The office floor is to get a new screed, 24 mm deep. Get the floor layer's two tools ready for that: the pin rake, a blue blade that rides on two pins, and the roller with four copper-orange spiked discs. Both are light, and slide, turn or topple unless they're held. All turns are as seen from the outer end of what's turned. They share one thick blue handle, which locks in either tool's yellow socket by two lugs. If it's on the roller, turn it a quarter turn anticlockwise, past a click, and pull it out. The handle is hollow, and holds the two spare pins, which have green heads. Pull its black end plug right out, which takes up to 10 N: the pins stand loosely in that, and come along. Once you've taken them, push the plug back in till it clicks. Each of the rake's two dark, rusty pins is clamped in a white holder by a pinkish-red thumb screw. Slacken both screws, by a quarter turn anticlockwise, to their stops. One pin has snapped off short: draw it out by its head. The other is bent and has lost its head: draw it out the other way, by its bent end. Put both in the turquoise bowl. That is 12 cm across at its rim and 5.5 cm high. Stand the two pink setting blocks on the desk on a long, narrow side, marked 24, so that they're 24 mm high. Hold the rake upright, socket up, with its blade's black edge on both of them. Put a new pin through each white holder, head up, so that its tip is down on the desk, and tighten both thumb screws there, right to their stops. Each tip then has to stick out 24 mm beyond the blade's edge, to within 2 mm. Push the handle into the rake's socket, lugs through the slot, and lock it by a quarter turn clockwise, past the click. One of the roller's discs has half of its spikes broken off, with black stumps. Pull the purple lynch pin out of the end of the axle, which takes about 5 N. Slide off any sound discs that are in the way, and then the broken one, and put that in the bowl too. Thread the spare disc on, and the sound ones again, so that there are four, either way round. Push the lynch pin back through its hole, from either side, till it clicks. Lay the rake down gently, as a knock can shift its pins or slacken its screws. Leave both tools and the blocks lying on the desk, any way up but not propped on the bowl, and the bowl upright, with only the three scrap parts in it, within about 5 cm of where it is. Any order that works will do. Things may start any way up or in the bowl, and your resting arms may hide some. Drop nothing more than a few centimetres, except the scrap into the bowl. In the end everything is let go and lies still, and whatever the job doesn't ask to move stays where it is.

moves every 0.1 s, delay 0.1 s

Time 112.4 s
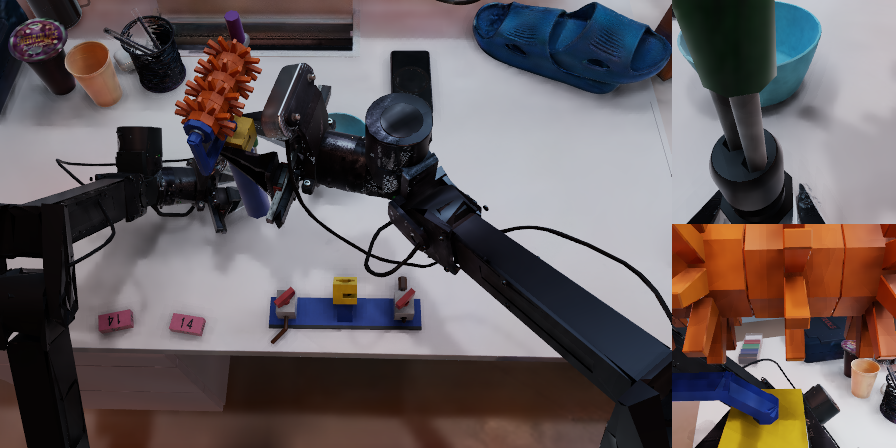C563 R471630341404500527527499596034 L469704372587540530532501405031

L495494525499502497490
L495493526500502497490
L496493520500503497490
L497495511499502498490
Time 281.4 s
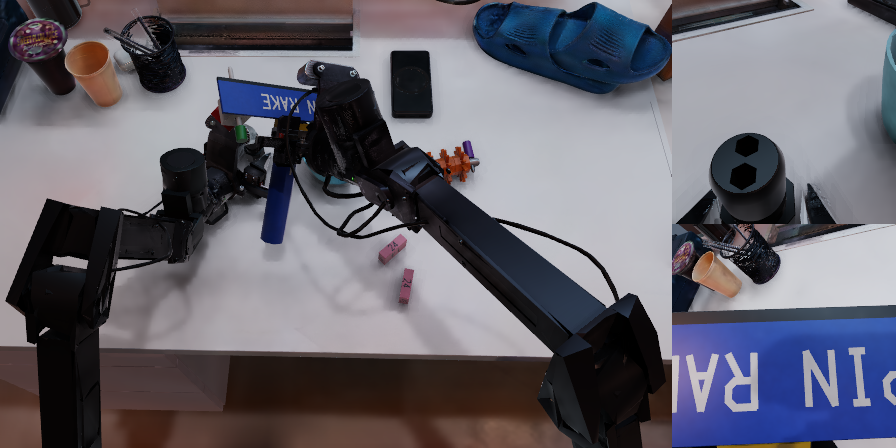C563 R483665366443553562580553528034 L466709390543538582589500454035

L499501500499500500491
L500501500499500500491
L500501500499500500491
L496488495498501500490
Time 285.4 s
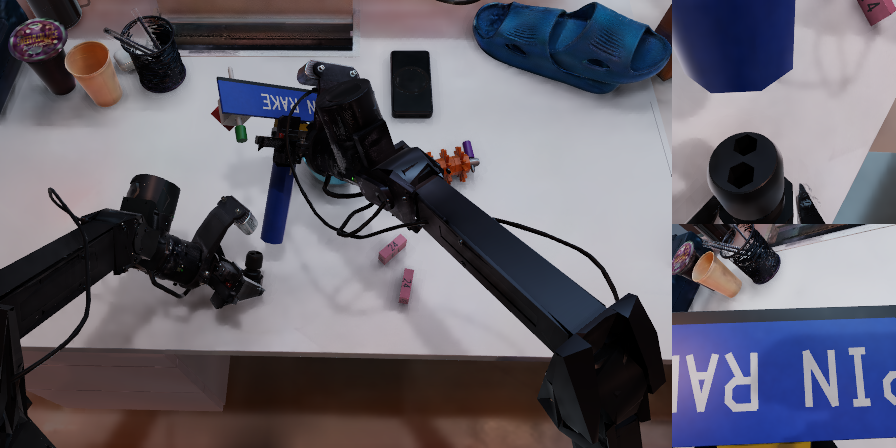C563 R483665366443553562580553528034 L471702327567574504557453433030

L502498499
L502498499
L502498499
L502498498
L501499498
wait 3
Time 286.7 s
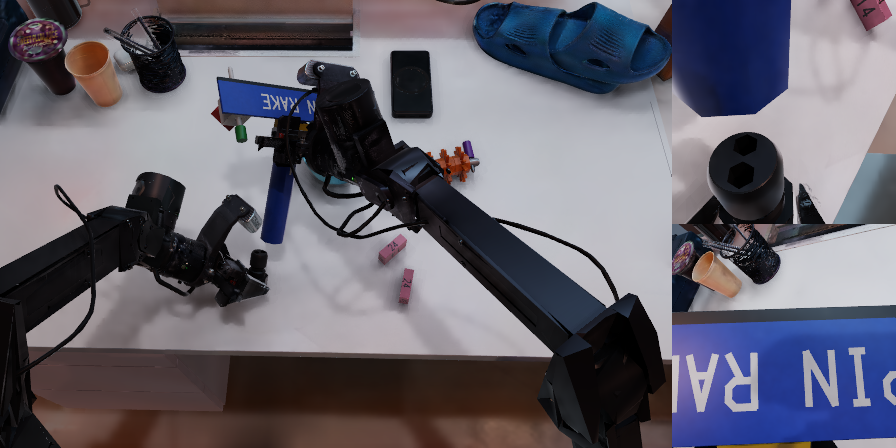C563 R483665366443553562580553528034 L474702327568573503555451433030

L504501507
L503501507
L503500508
L503499509502500502490
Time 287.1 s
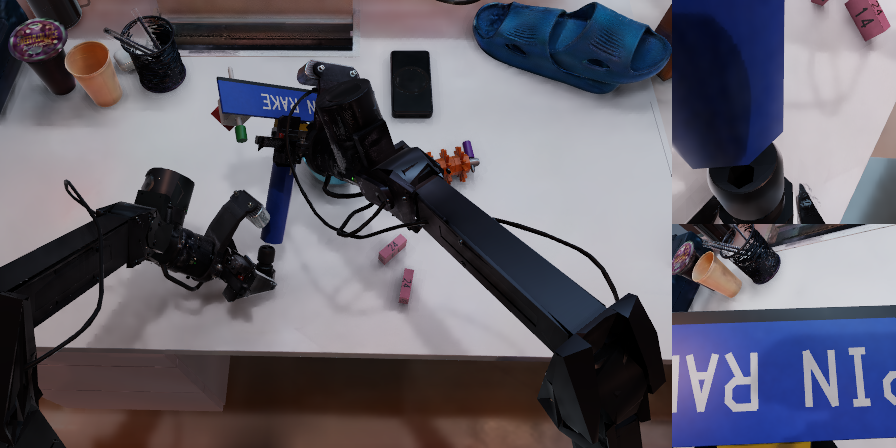C563 R483665366443553562580553528034 L476702329569573503555451433030

L502500507
L500501504
L499502503
L498502503
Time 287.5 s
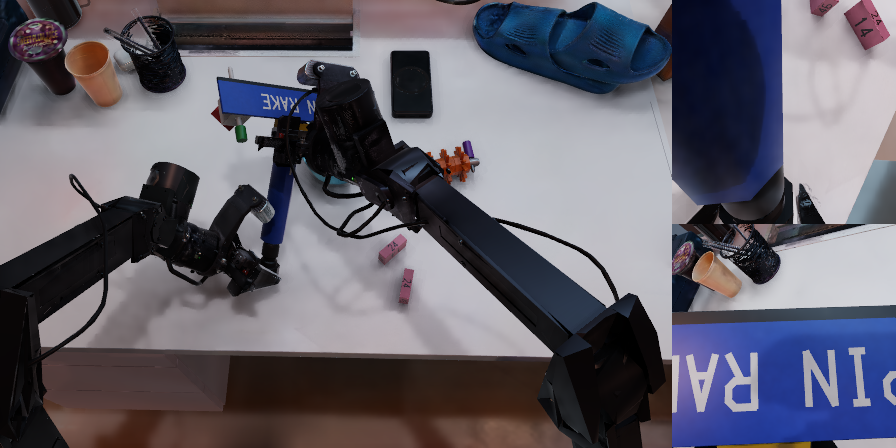C563 R483665366443553562580553528034 L477702331568573504555452432030

L498502502
L498502502
L498501502
L499501502
hold
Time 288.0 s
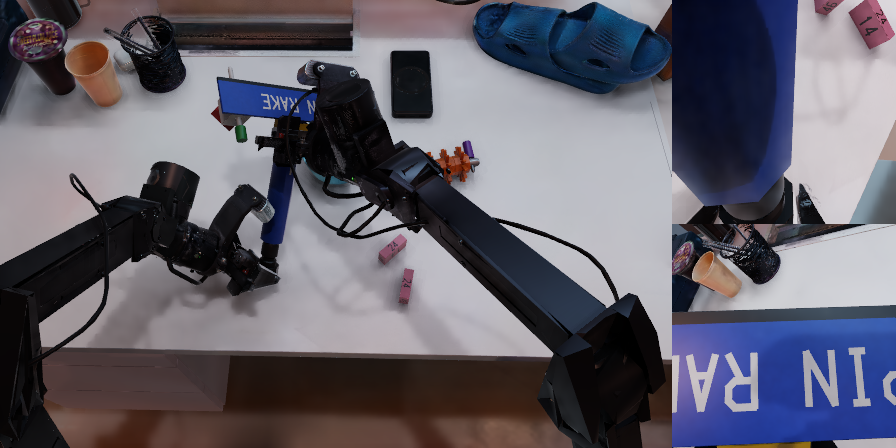C563 R483665366443553562580553528034 L476702331568574504556453432030

hold
L500498502
L501495505
L502491507
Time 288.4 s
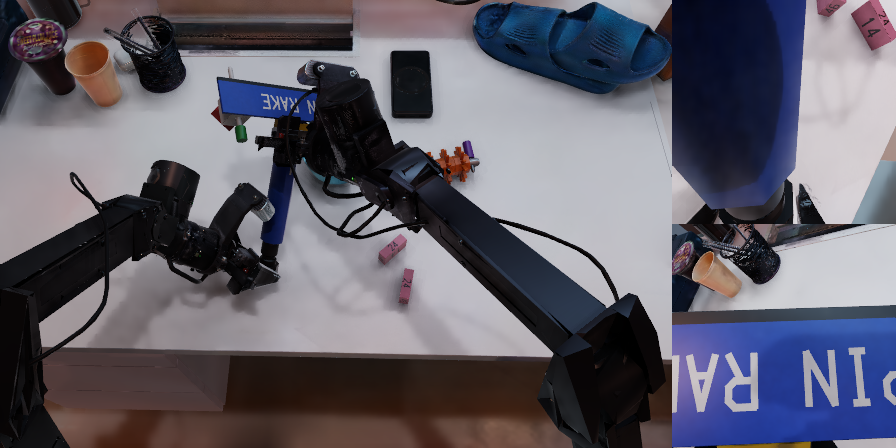C563 R483665366443553562580553528034 L476701332567574505556453432030

L502490508
L503488509
L504485512
R499503497 L505482514
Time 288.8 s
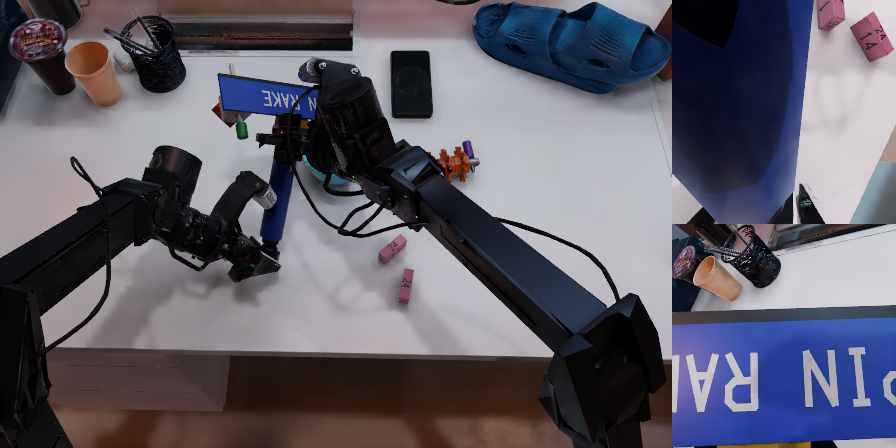C563 R484664368443552564580553528034 L477698335566575503557453433030

R498505495 L506480516
R497505494 L505485511
R498504496 L504493504
R499504496 L503495503
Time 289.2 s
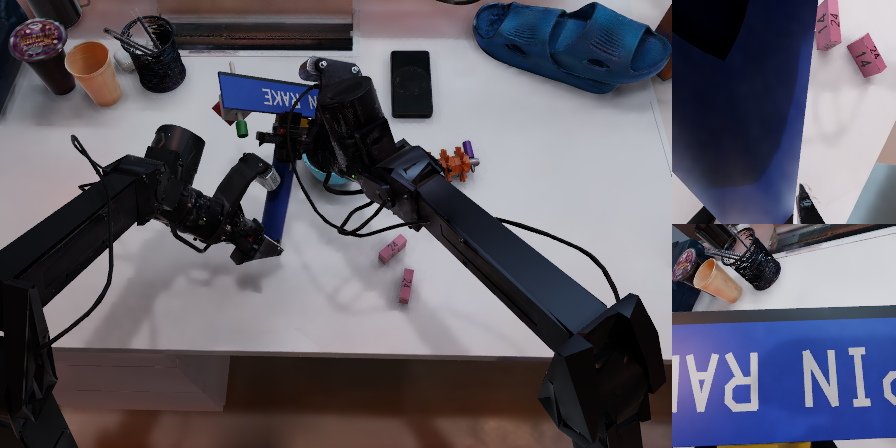C563 R484664367443552563580553528034 L478695338565576503557453433030

R499503497 L503494504
R499502498 L502496503502500498490
R498500498 L502498502503500498490
R498500498 L501500500503500498490
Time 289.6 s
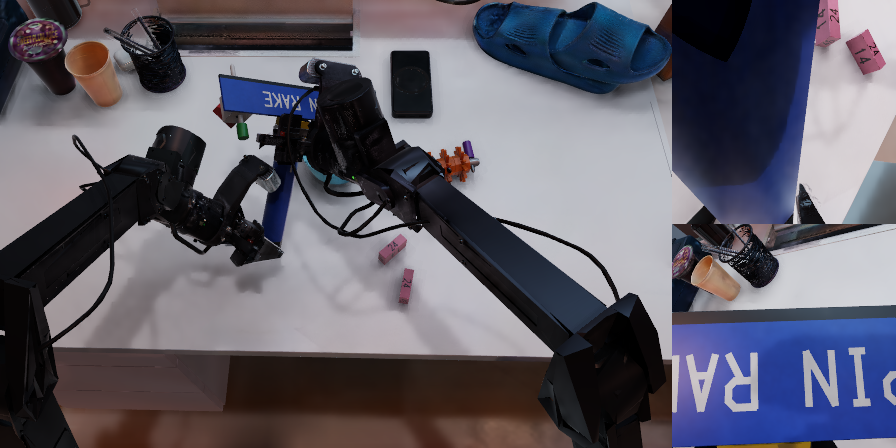C563 R484665367443553563580553528034 L478695338565576502557453433030

L501501498502500498490
hold
R500498501 L501497501
R500498502 L501497501
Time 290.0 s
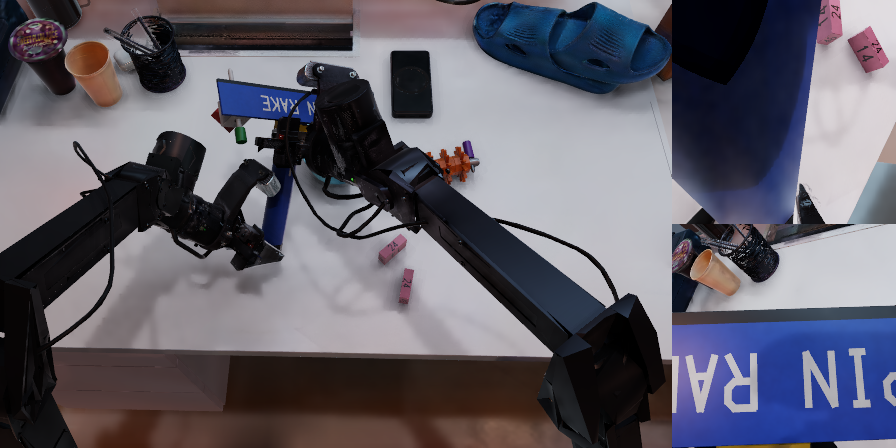C563 R483666366443554562580553528034 L478696337566575503557453432030

R500498502 L501496501
R500498502 L501496501
R500498502 L501497501
R501498501 L501497500
L501498500
L501498500
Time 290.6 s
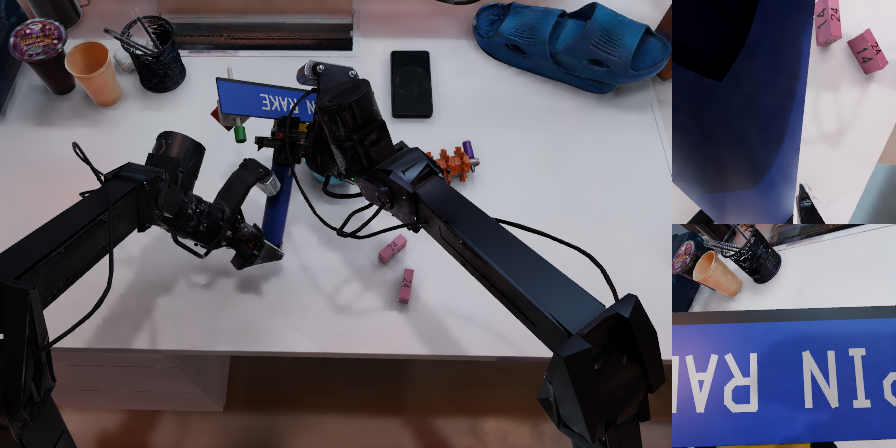C563 R483665366442553562580553529034 L478696337566575504557453432030

hold
hold
hold
L500499500500501499520
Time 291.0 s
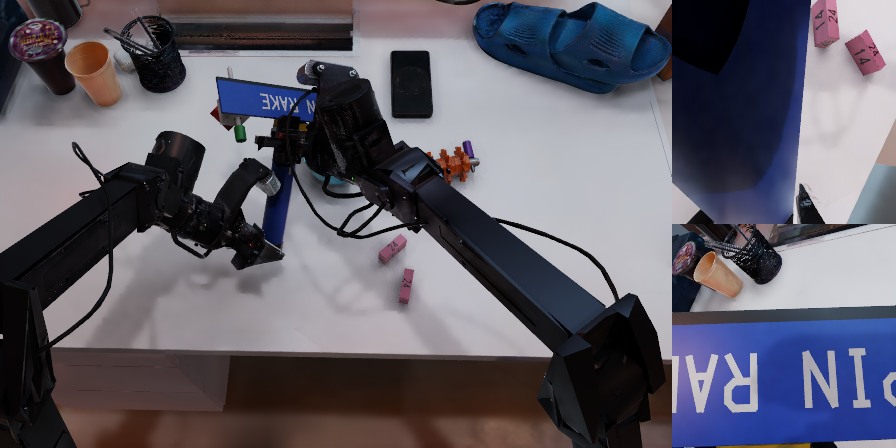C563 R483665366442553562580553529034 L478696337567575503556453432030

L500499500500501499520
L500500499500500500514
R501495503 L497504498
R501495504 L497505498
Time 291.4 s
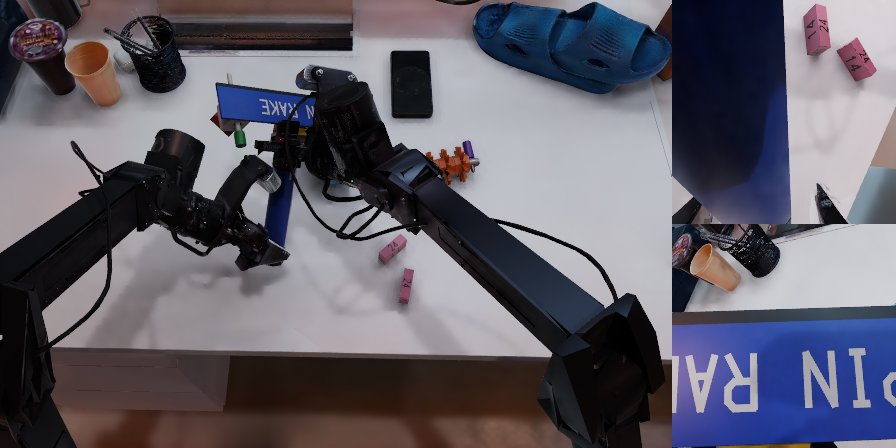C563 R483667365442555560580553528034 L479694338569573504554452431048

R501495504 L497505498
R501496504 L498504498
R501496503 L493497498
R500497502 L488490498
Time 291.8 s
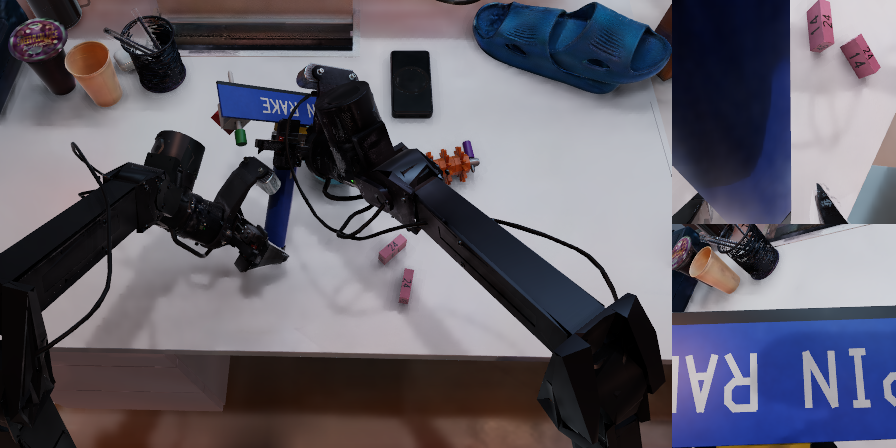C563 R483666366443554561580553528034 L478695337567574503556452432048

R500498501 L485484499
L486482500
R515500498499497496490 L492488499
R530500496498494492490 L498494498
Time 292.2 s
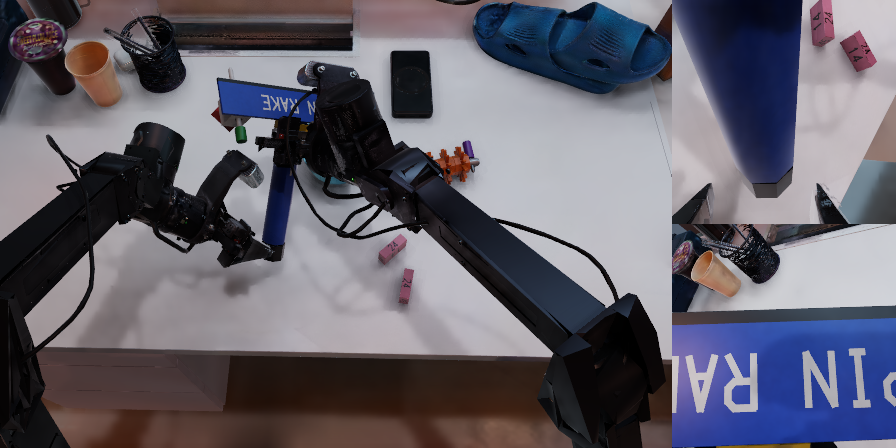C563 R483666366443554562580553529034 L473690337567574504557453433048

R541500494496492489490 L501497499
R543502494496492488490 L502497500
R540506491494491488490 L502497500
R537505488494489488490 L502497500
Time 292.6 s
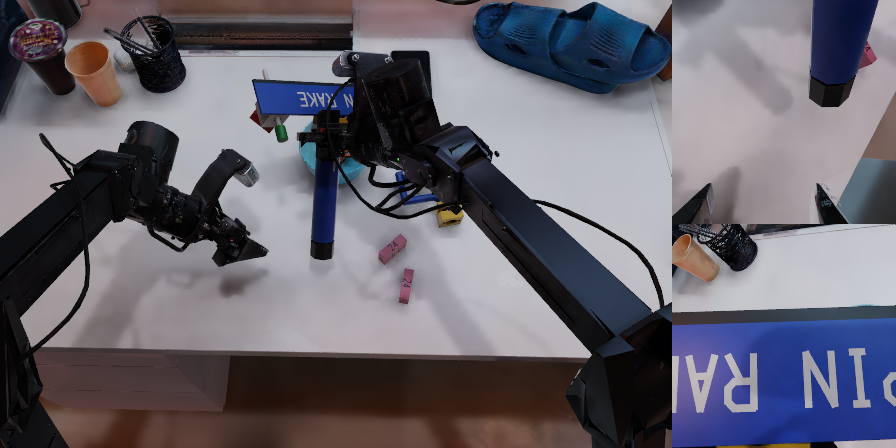C563 R500665366446564555584543533034 L472690337567575504557453433048

R522503489496492492490 L502498500
R523503489496492493490 L502498500
R528505488495491492490
R538506487493490490490
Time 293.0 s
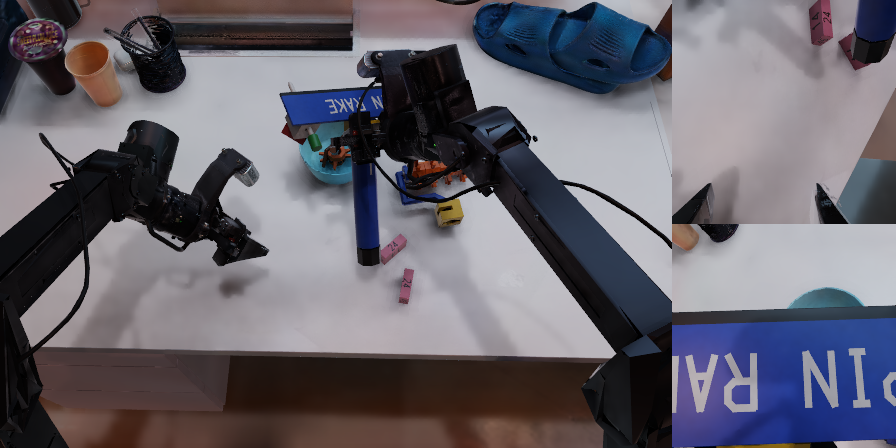C563 R508664364447570549585536539034 L472689337567574504556452432048

R528505491495494492490
R525507489495493493490
R526509487494491492490
R535510486493490490490
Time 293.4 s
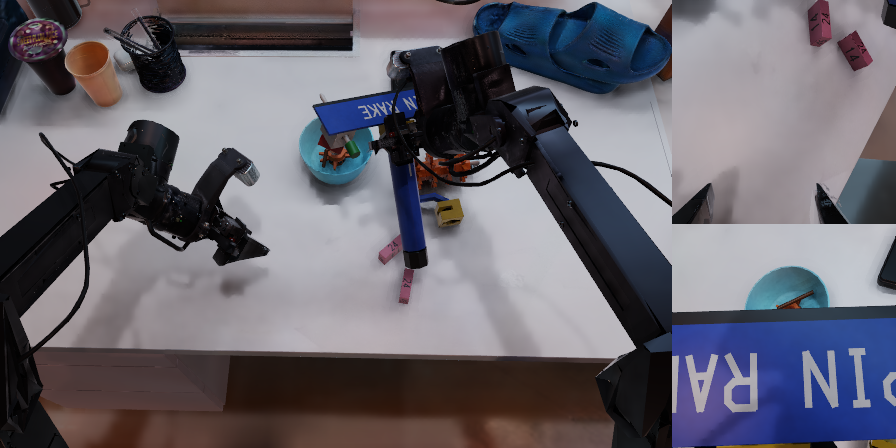C563 R520665363452576543585529544034 L473689337567574504556452432048

R527509490494493493490
R525513488493493493490
R527515486491491492490
R535517485490490490490
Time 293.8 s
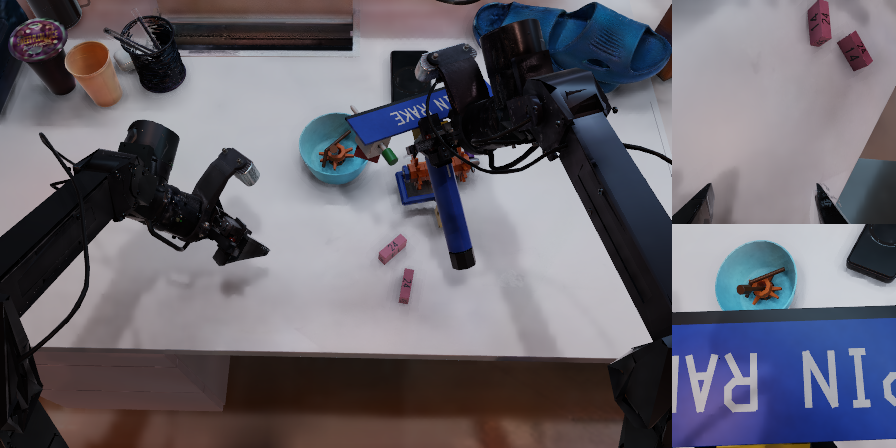C563 R533665362457582537583520551034 L473689337567574504556452432048

R526515487492493493490
R524517486492493493490
R525518486491492492490
R534521485490491491490
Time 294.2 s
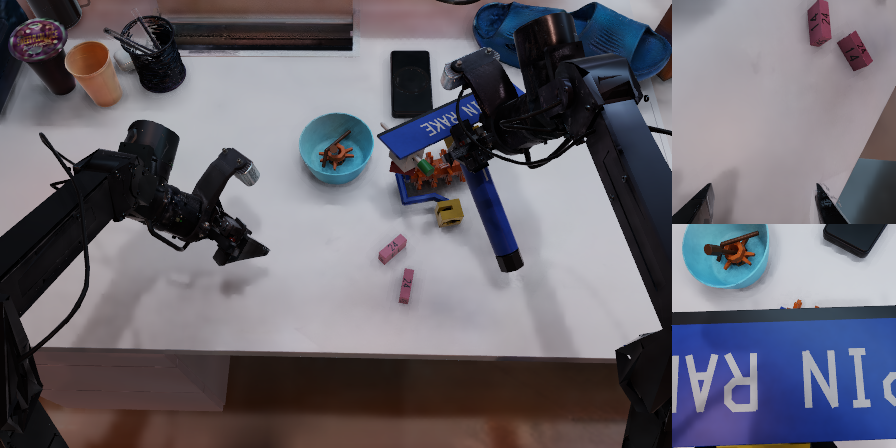C563 R543667361463587531581514557034 L473689337567574504556452432048

R527518486491494493490
R525520485491494493490
R524522485491493493490
R531526484490492492490
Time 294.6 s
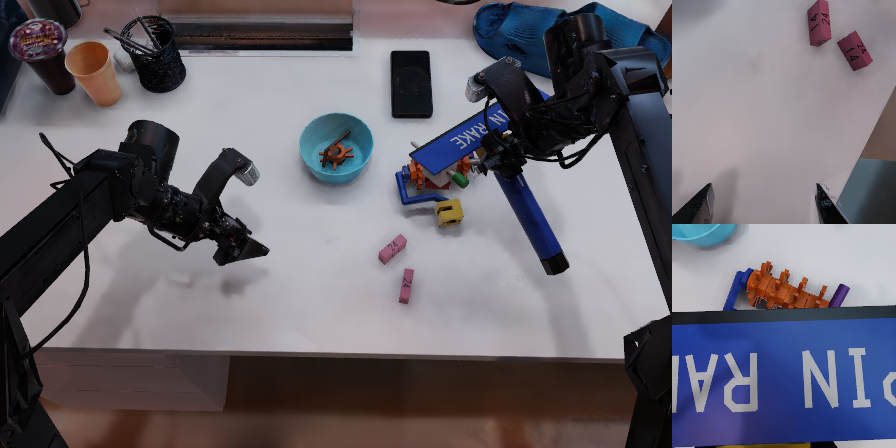C563 R554671360469592526578508563034 L473689337567574504556452432048

R525522486491495494490
R523525485491495494490
R522529484490493494490
R528533484490493492490
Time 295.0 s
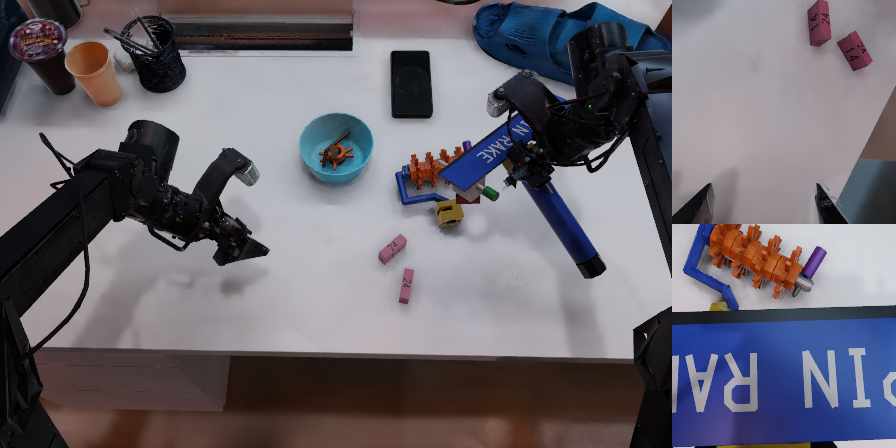C563 R563676359476594523575503566034 L473689337567574504556452432048

R522526485491496494490
R521526485491496495490
R521529485491494495490
R527535484490493493490
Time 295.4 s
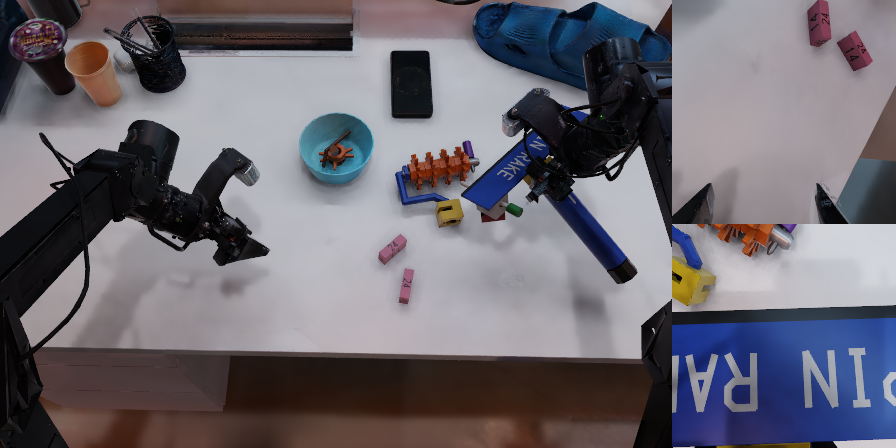C563 R573684358483597518570499571034 L473689337567574504556452432048

R521527484490496495490
R517528485491496496490
R515533485491495496490
R514533484491496496490
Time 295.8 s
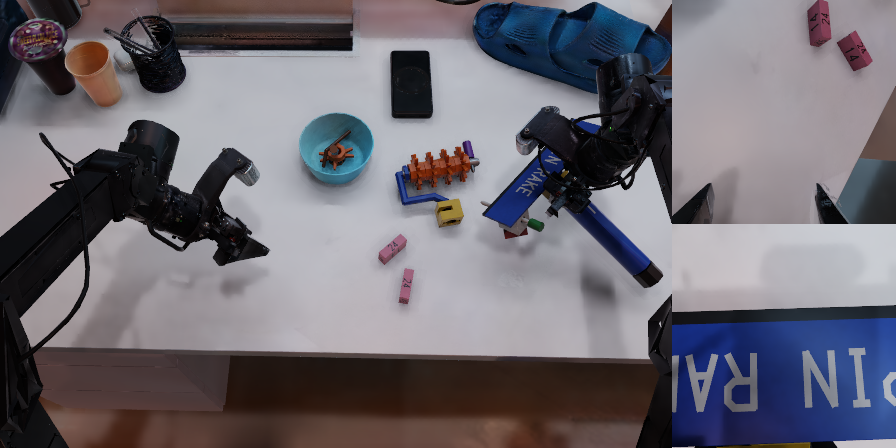C563 R580691358489598515567496574034 L473689337567574504556452432048

R510530484492498498490 L492492490
R503526486493499500490 L485484480
R499519486493500501490 L488488482
R497515486493500501490 L488492478
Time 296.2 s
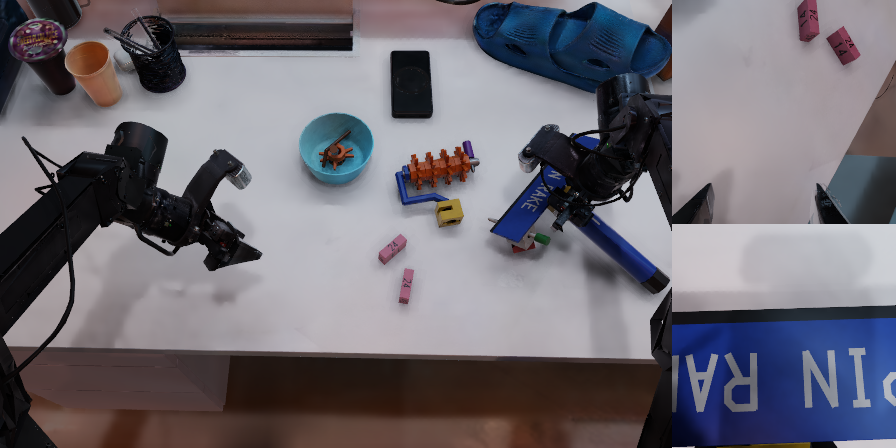C563 R584700357492599514565495576034 L469684333568573505556453432048

R497514484492500501490 L488493473
R497514484492500501490 L488490472
R498513484492500501490 L490492477
R498512484492500501490 L492496480
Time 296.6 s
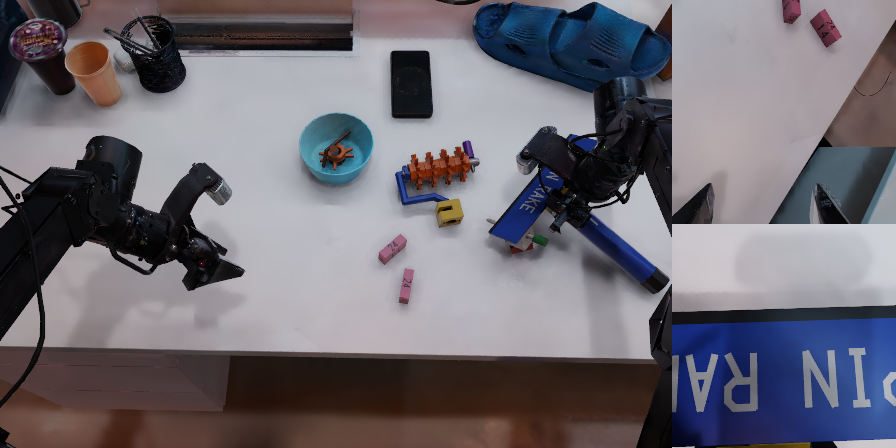C563 R584701358492599515565494576034 L466680324568574505556453431048

R498512483492500501490 L494497484
R498512483492500501490 L494498487
R498511483491500502490 L495499489
R498508487493500501490 L496499490
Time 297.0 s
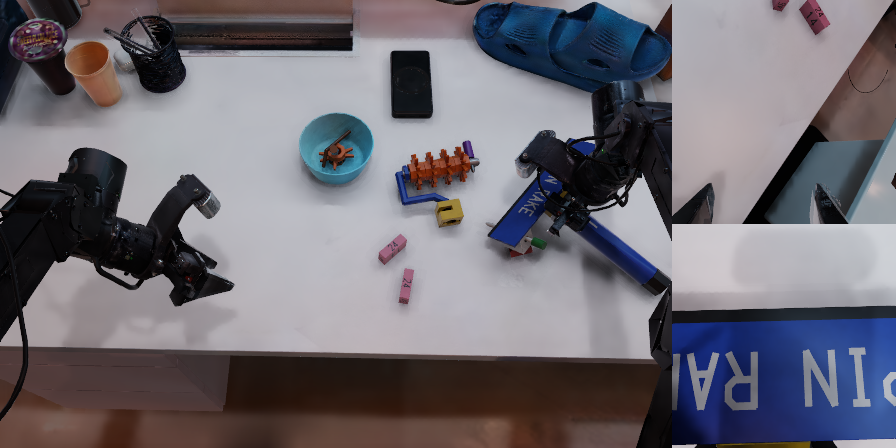C563 R584703356492599511565497576034 L464678320567574505556453431048

R498505491496500501490 L497499491
R498501497 L497500491
R499501498 L497501492
R499501499 L498502495
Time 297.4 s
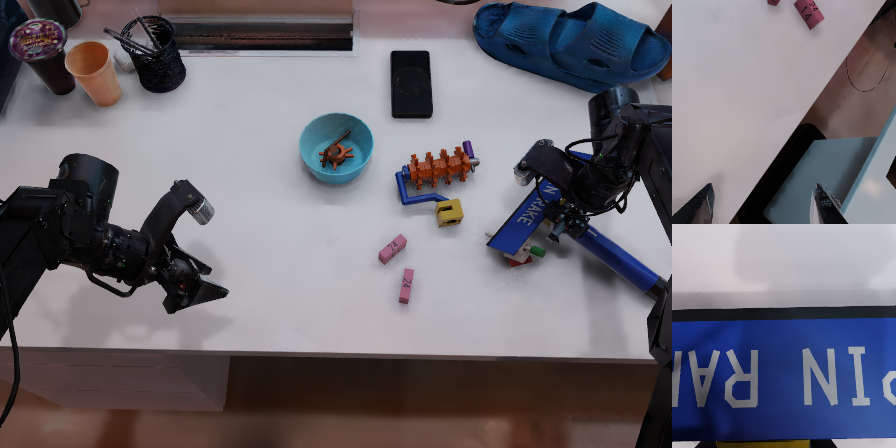C563 R584704354492599508565499576034 L463677317568574505556454431048

R499502499 L499502497
R499502499 L499502498
R499502499 L499502498
R499502499 L499502499
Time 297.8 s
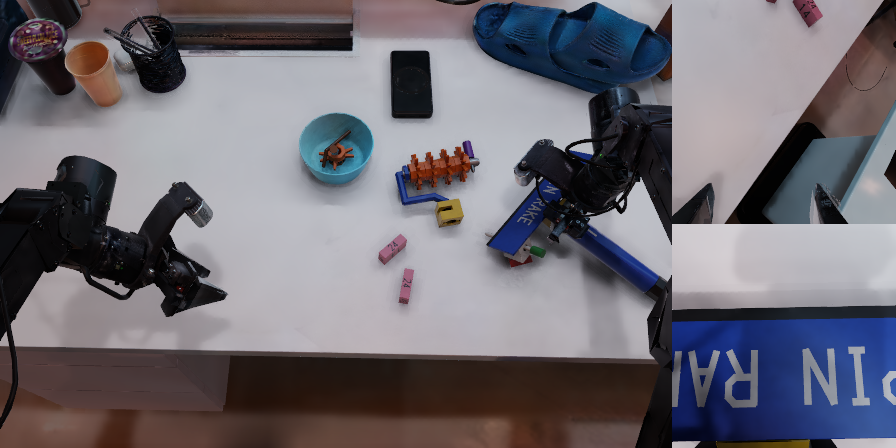C563 R584704354492599508565499576034 L463677317567574505556453431048

R499502499 L499502499
R499502499 L500502499
R499502499 L500502499
L500502499
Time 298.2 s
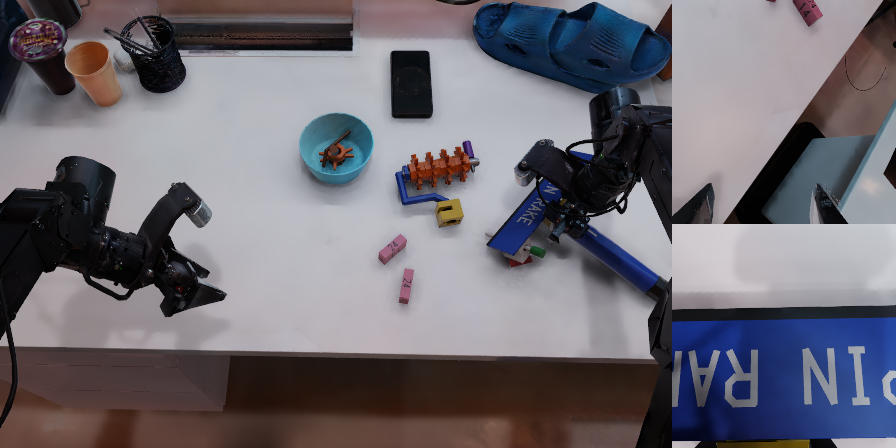C563 R584704354491599508565499576034 L462677316568574504556453431048

hold
hold
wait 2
R499501500499500500521
R499501500499500500521
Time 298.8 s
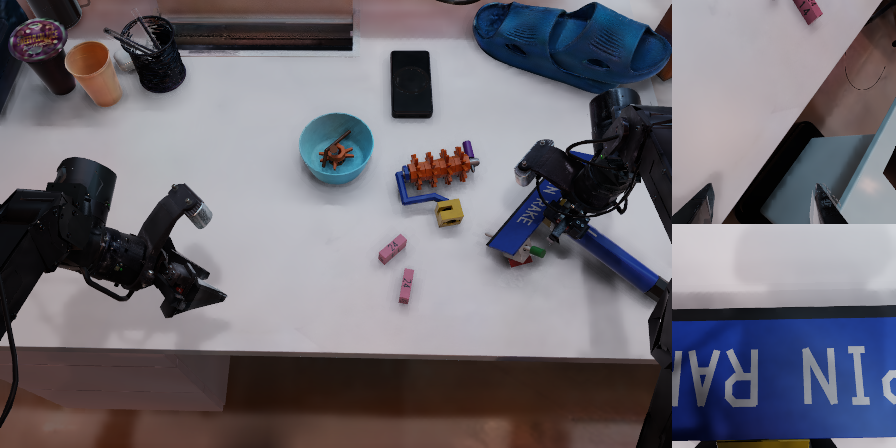C563 R584704354491599508565500576036 L462677316568574504556453432048

R501501500499500500515
R504499501
R504498501
R503499501
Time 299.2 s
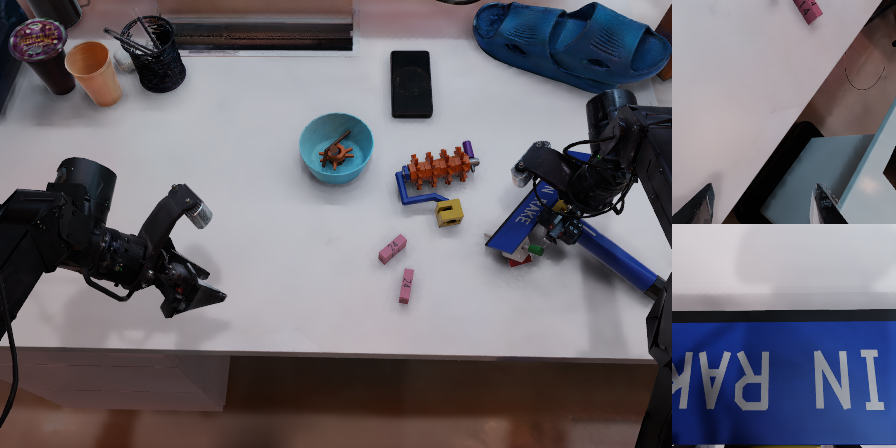C563 R583705354490599507565501576053 L462677316568574504556453432048

R502499500
R503489499
R504479498
R504471497
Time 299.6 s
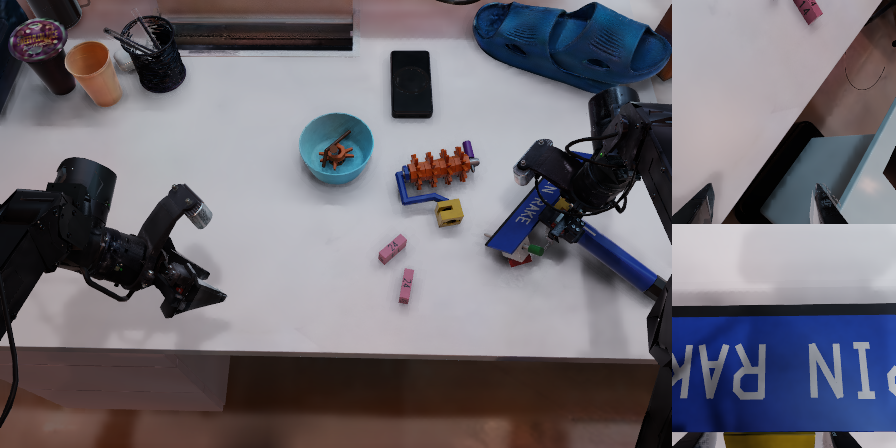C563 R583703354490599507565501576053 L462677316568574504556453432048

R503469496
R503464495
R504462495
R504458494
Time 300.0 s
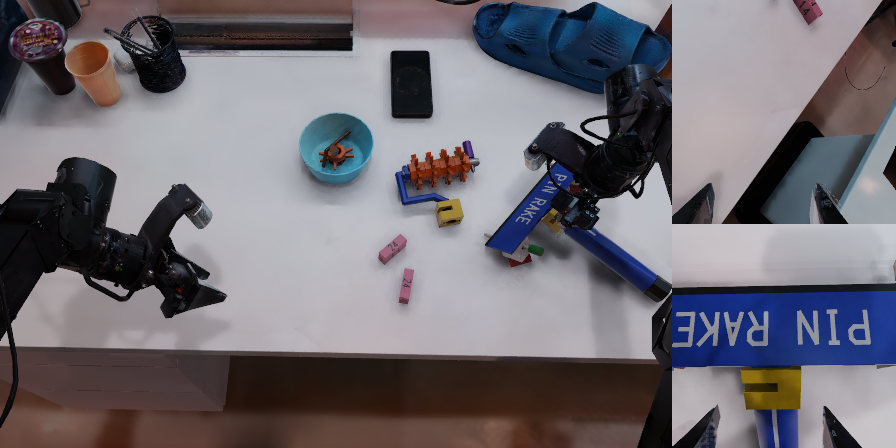C563 R585690353490599507565501576053 L462677316568574504556453432048

R504455493
R502471493
R501491494
R500502496
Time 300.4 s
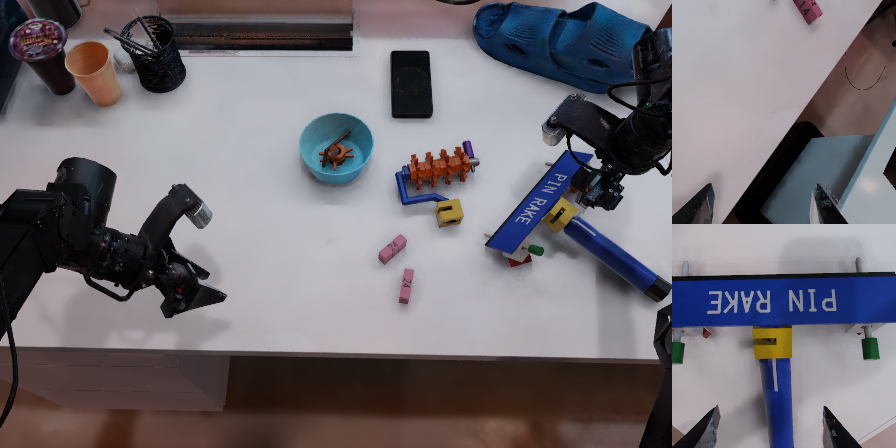C563 R586678352490599508565500576053 L462677316568574504556453432048

hold
hold
hold
hold
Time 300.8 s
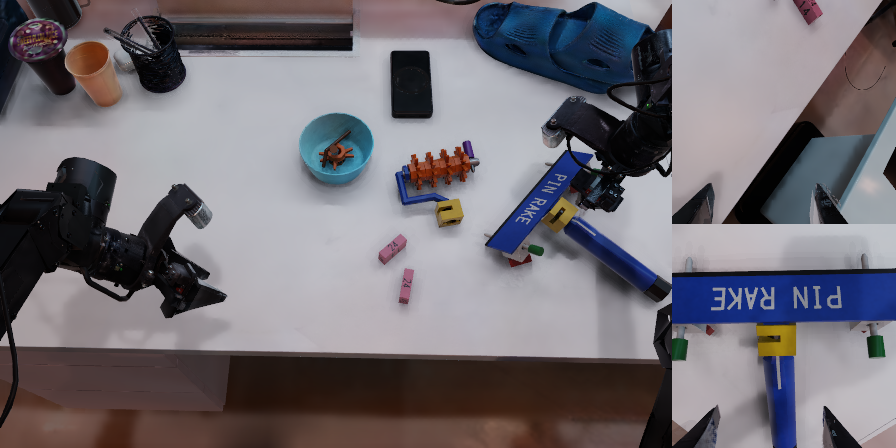C563 R586678352490599508565500576053 L462677316568574504556453432048

hold
hold
hold
hold
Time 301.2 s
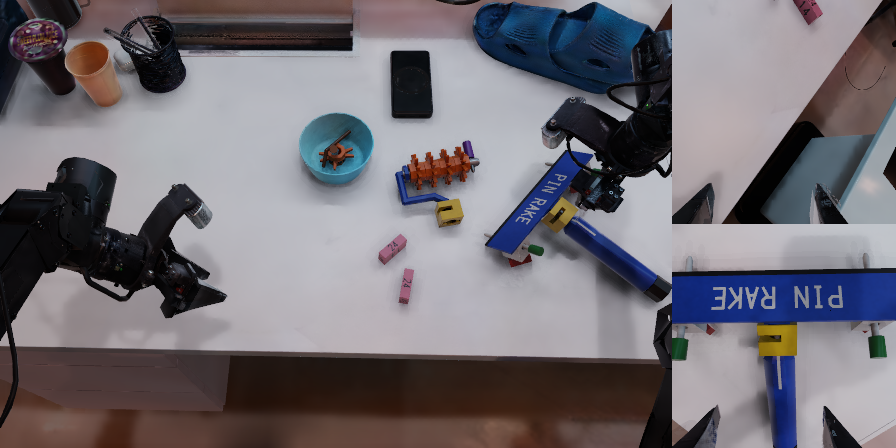C563 R586678352490599507565501576053 L462677316568574504556453432048

hold
hold
hold
hold
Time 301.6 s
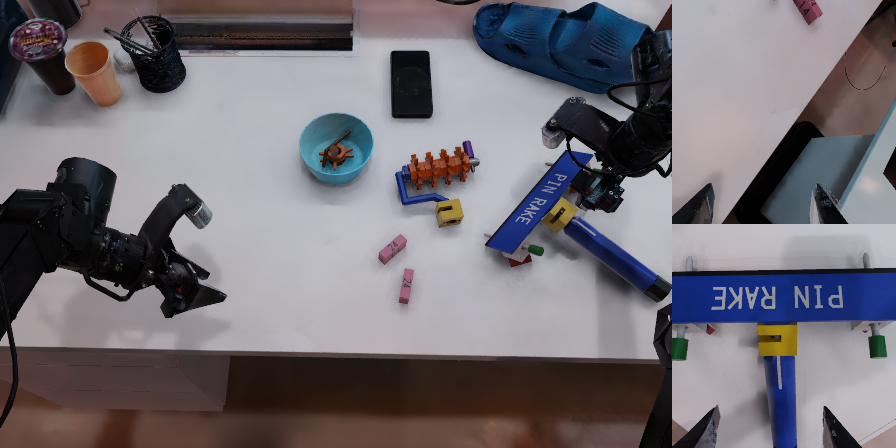C563 R586678352490599507565501576053 L462677316568574504556453432048

done
